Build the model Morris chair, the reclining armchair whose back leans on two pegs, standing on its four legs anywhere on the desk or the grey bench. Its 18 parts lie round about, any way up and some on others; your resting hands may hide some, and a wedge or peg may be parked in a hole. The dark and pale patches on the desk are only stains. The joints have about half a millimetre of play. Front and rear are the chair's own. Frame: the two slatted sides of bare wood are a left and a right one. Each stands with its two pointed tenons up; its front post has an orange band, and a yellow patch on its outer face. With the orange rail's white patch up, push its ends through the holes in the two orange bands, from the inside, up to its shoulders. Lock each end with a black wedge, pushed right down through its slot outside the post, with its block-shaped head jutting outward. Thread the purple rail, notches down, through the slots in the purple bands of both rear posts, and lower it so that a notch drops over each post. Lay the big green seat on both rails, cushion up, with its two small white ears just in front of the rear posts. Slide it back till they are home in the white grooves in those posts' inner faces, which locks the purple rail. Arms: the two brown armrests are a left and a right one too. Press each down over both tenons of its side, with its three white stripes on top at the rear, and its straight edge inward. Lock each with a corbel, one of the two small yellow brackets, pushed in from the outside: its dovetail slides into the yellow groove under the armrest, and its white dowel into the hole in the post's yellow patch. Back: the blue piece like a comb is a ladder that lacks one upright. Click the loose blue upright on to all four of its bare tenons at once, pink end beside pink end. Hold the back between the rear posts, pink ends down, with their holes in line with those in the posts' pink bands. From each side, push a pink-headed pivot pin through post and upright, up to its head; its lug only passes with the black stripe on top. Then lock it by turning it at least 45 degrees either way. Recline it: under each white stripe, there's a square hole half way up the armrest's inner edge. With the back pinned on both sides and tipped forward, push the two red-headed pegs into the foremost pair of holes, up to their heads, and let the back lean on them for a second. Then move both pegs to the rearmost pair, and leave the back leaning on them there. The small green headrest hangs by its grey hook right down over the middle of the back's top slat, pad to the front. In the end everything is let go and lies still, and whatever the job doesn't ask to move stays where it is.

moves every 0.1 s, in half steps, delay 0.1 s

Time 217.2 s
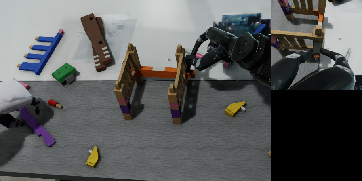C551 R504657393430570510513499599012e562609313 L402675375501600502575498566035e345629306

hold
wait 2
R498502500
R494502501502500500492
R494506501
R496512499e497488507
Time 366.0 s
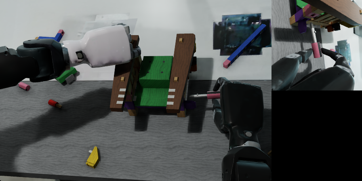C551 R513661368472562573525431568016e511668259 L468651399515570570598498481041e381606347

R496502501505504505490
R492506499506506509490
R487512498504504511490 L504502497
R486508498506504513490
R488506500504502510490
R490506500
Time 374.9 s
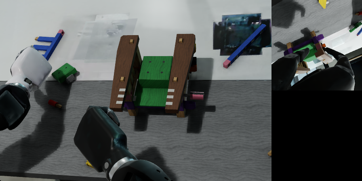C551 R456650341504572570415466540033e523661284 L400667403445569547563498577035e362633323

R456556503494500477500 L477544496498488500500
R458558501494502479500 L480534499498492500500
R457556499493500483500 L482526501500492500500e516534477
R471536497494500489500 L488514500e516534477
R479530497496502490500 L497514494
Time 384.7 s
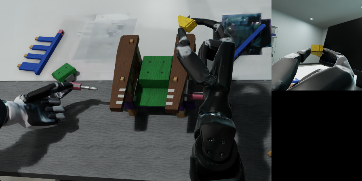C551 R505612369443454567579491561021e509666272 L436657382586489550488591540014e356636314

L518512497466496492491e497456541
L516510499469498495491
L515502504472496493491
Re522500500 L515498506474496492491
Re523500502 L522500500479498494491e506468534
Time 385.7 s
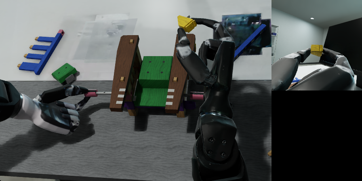C551 R505612369442454567579490561021e513666272 L444662379582502557497600500014e359627325

Re516498501 L518496497498500498491e502470522
Re518498501 L518492499
L511490504
L509492503
L506494499e499488506
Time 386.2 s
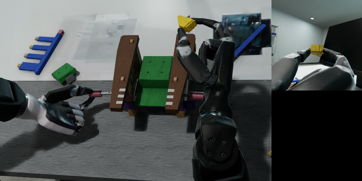C551 R505612369442454567579490561021e515666272 L446663379582503557497600499014e360624328

L504494501e499488506
L502494502
L501494504
L500494502
L500494502
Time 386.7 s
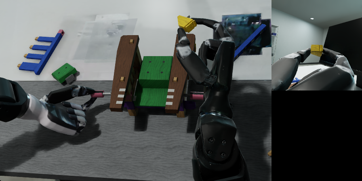C551 R505612369442454567579490561021e516666272 L447663379582503556497600499014e360623329

L500496500
hold
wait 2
L502500502502500502491
L504500501505500505491
L508500501507502505491
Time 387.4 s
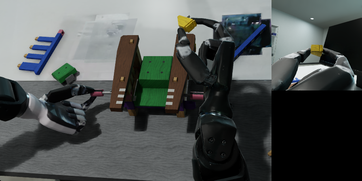C551 R505612369442454567579490561021e516666272 L447662379582503557497600499014e360623329

L510500500507502505491
L506502499505502503491e504488510
L504500499e502486510
hold
hold
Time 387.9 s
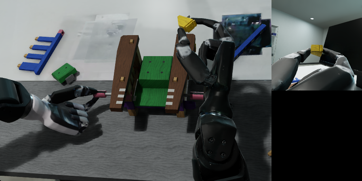C551 R505612369442454567579490561021e516666272 L449663379583503556494600503014e361621330

hold
hold
L502502500
L504504499496502499491
L508502499
L510500498500500500491
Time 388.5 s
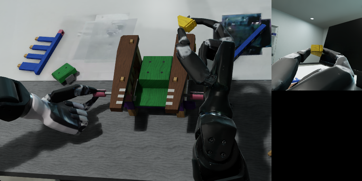C551 R505612369442454567579490561021e516666272 L448663379583504556494600502014e361621331

L515498495
L519500495e510494512
L514500498e508492511
L508498499
L504498499
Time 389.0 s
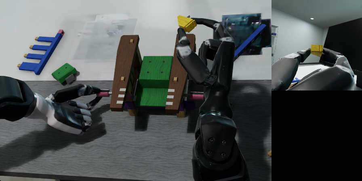C551 R505612369442454567579490561021e516666272 L451663379583504556494600502014e362620332

L504498499
L504498499
L504498499
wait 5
L500502502
L502502502498502502491
L504502499
L508498499
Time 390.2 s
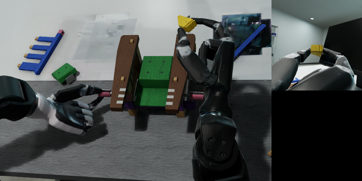C551 R505612369442454567579490561021e516666272 L452663378583504555494600502014e363620333

L510498498502498502491
L510500496502496500491
L511500496501498496491e505498503
L508502499500500500491e505492507
L506504501501504504491
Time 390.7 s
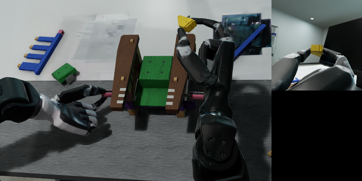C551 R505612369442454567579490561021e516666272 L454663378582503557495600502014e364620333

L502502502
hold
hold
hold
L498502500500500502524
L498502500500500500524
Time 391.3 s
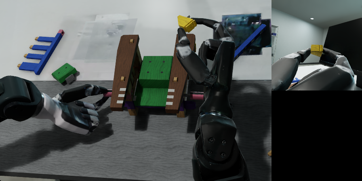C551 R505612369442454567579490561021e516666272 L455663378583504556494600502015e365619334

L498500500500500500513
hold
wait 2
R478508502494502503490 L478498492
R456516502489504506490 L457494485504500499500
R432522506485504505490 L459484487514498500500
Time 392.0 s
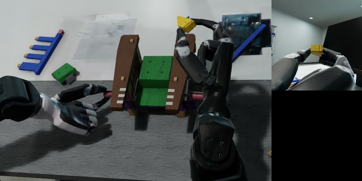C551 R503613370444455569580492560021e514666272 L453662377583503555495600503027e364619334

R424524509482506503490 L472482489521498503500
R450516504489504504490 L488488490513500502500
R456510503490502502490e483496509 L499486492512500500500
R454514506489506496490e488496512 L500478498520500501500
R450510506493504493490 L503474493523500502500
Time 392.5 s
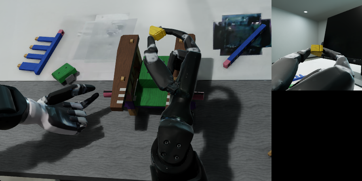C551 R490617371448462576583500556021e503665273 L449656376583495555494598518027e359618330

R454504506495504495490 L505474493523500502500
R472502505 L509470490526502500500
R486500502e515498514 L512468490528502499500
Re529498515 L512466488530500499500e504532485
L510464490533498501500e505542481
